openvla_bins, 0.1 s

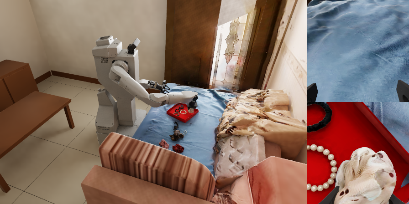R 381 72 2098, -4 60 80, 99 -5 9, 43. L 178 -130 2365, 93 35 8, -15 58 -80, 89. Base. Camera 1302, 0 -83 -56

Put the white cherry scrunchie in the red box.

128 129 133 128 128 128 107 128 128 128 128 128 128 253 128 128 128
